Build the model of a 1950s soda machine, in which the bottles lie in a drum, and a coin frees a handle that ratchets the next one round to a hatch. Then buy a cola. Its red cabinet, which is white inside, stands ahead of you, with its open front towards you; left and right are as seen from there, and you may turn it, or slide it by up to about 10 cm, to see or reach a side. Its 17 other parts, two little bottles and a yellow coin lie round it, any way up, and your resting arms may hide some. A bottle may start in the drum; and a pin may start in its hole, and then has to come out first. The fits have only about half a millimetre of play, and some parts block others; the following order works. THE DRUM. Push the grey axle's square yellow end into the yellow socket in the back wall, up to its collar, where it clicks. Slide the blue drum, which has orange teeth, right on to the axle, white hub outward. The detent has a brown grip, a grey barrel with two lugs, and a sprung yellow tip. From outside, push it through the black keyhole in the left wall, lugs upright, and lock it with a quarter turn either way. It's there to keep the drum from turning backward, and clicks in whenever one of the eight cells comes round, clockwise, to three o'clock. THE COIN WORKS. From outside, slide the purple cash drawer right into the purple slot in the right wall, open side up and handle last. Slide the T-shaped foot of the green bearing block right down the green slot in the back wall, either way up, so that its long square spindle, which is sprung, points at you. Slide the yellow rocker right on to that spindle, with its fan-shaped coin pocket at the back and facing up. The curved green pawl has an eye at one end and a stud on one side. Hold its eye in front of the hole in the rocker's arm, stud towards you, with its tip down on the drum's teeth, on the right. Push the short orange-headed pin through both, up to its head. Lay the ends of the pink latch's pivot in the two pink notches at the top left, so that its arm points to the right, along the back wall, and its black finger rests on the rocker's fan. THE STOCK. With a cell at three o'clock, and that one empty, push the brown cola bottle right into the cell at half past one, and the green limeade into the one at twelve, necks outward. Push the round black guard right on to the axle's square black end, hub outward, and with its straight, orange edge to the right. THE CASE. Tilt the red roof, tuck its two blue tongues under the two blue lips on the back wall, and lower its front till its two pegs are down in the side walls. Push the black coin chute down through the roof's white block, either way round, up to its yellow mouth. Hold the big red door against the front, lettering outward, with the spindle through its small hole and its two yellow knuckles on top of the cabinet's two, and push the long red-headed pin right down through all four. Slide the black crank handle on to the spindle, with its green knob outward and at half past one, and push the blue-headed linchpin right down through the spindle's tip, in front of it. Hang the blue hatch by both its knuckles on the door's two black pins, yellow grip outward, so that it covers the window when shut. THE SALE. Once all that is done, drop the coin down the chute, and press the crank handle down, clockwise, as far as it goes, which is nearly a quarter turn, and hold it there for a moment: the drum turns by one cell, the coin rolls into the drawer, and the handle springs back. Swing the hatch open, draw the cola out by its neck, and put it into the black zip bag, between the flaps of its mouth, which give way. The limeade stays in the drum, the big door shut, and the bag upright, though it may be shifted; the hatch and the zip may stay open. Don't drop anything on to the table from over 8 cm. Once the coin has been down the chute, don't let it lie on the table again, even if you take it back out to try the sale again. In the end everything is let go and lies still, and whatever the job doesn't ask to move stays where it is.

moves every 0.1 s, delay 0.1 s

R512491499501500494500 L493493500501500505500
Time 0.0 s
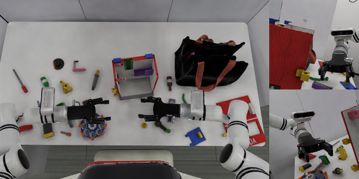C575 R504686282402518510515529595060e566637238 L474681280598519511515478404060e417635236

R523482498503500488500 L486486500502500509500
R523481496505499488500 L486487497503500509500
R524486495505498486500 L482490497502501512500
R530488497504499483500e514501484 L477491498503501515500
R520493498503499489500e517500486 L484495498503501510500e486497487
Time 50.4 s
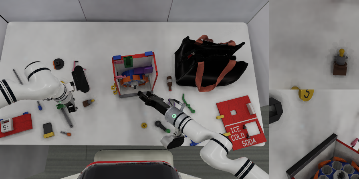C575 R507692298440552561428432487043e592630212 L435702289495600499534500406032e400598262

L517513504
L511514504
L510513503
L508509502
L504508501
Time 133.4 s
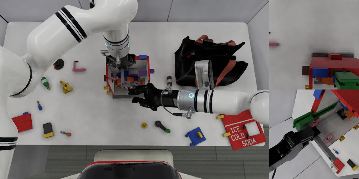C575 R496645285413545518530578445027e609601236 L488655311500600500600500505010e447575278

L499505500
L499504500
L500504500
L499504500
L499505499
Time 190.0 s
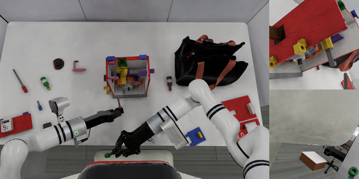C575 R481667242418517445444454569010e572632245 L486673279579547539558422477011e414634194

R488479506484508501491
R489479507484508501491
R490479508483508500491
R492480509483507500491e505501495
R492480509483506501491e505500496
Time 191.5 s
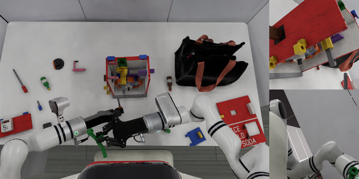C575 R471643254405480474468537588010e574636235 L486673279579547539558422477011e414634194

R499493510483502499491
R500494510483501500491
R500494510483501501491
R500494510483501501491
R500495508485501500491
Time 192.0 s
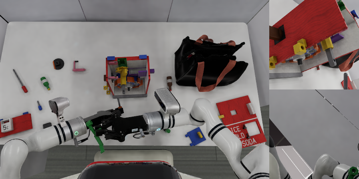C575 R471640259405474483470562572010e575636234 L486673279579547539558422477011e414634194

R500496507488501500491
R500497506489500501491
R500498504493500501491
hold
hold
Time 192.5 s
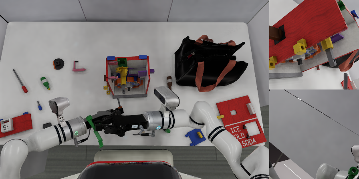C575 R471638262405471489470574560010e575636233 L486673279579547539558422477011e414634194

hold
R500498504492500500491
R500496508485500501491
R501497510483500501491
R501498509483500501491
R501499509483500502491
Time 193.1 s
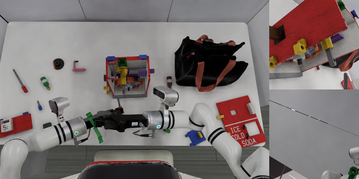C575 R471637265406468494468584543010e575637232 L486673279579547539558422477011e414634194

R501498509483500502491
R501499510482499502491
R502499510482499502491
R502500510483499503491
R502501509483499503491
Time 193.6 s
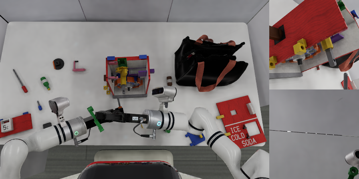C575 R472636270407464504465593514010e575637230 L486673279579547539558422477011e414634194

R502501509483499503491e503499500
R502501509483499503491e504499500
R503502510482499503491
R503502510483499503491
R503502510483499503491
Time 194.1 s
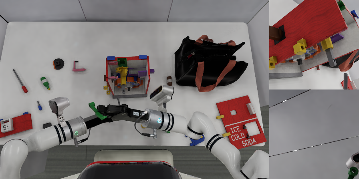C575 R473636274409461514459590483010e575637229 L486673279579547539558422477011e414634194

R503502509483498504491
R503503509483498505491
R503503509483498505491
R503502508483498505491
R504503509483499505491
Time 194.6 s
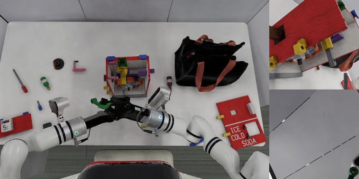C575 R474636279412459523453576455010e575638228 L486673279579547539558422477011e414634194

R504504509483499505491
R504503509484498506491
R504503509484498506491
R503504509484498506491
R503504508484498506491
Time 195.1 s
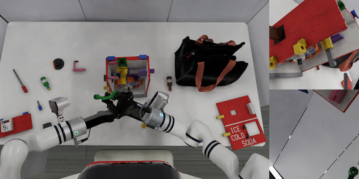C575 R476638283415459532449553433010e574638227 L486673279579547539558422477011e414634194

R504505509483499506491
R505505509483499507491
R505505508484498507491e501499503
R504505508485498507491e501499504
R505505508485498508491
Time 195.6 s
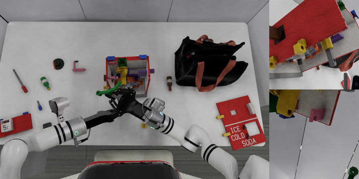C575 R478640287419459542446524419010e574638225 L486673279579547539558422477011e414634194

R506506508484498508491
R505506507484498508491
R505507508485499508491
R505507508485499508491
R505507507485498509491
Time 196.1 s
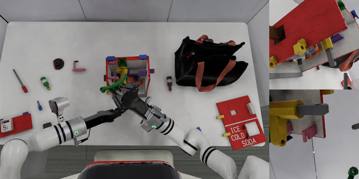C575 R481643291423461550448492415010e573639225 L486673279579547539558422477011e414634194

R505507507485498509491
R505507507485499509491
R506507507485499509491
R505508506485499510491
R505508506485499510491
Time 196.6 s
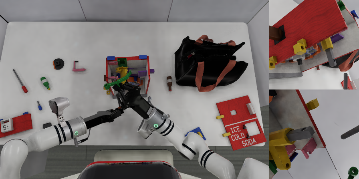C575 R484646295428463559455460420010e573639223 L486673279579547539558422477011e414634194

R505509506485498510491e500500502
R506509506486499510491e501500502
R506509505486499510491
R506509505486499510491
R505510505486499510491
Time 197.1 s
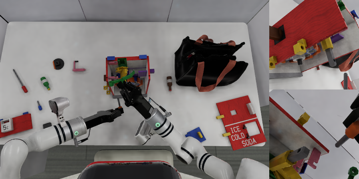C575 R486650298433466566466435432010e572639223 L486673279579547539558422477011e414634194

R505510505486499511491
R505511504487499511491
R505512504487499511491
R505511503487499511491
R505511503487500511491
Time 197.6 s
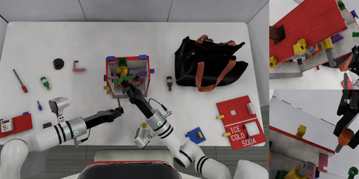C575 R489656300438471573485413453010e570640222 L486673279579547539558422477011e414634194

R505512503487500511491
R504512502487500511491
R504513502487500511491
R504513502487500511491
R505513502488500511491
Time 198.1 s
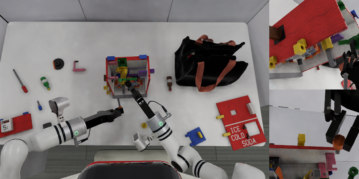C575 R492661302443477579505403475010e569641220 L486673279579547539558422477011e414634194

R504513501489500511491
R503508500493500507491
R502506500494500505491
R502506501494501506491
R502508501494501506491
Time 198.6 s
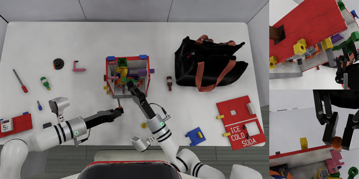C575 R493666302446481582520403490010e567641219 L486673279579547539558422477011e414634194

R502506500495500505491
R503506500495500505491
R503507500494500506491e498501493
R502505500496500503491e498501493
R500502500
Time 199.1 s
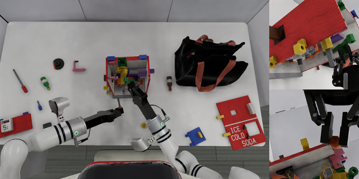C575 R494669302448483584530405499010e566641218 L486673279579547539558422477011e414634194

hold
hold
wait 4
R499501506498497500491 L501498504496500507490
R498502513496495499491 L503496508492500514490
R500501513497497499491 L504494510494502518490
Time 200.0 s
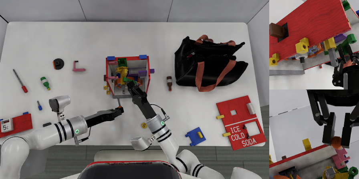C575 R494670304446486583530405503010e567641218 L487673280576553537562423483011e413634199

R500500507 L503496510494502518490
R500500503 L503495511494502518490
L503493513494501518490
L504491513494502518490
L505491512494502517490e518478578
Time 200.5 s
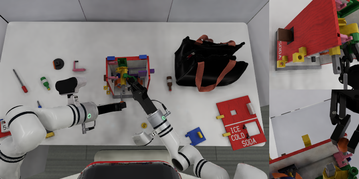C575 R494670306444488582529404505010e570640220 L488671284556579526583444495011e413634229

L505492512494501517490e524471571
L504492512493502518490
L506491510493502517490
L506491509494501514490
L505494505495501510490
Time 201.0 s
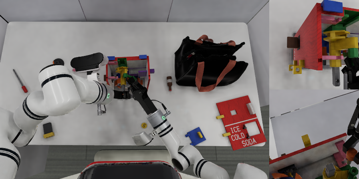C575 R494670307444488582529404506010e570640220 L489668289529595513596471502011e426621260

L504495504496501508490e513473522
L503495503496500508490e511472520
L501494507497500509490
L502495506497500508490
L503496504497501507490
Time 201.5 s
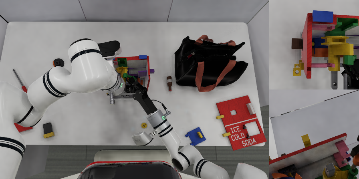C575 R494670307444488582529405506010e570640220 L490666291515599506599485504011e434610270

L503497502497501506490
L502498501498500503490e506486506
Le499491504
hold
hold
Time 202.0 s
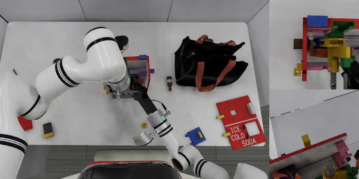C575 R494670307444488582529405506010e570640220 L491665292508600502600492504011e440603274

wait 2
L500500502
L499500503
L499499504
L500499505
L501499505
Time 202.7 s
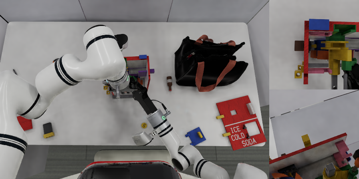C575 R494670307444488582529404506010e570640220 L490665294507600502600493505011e440603274

L501499504e495494502
L500499503e495494502
L499500504
L500500505
L500500506
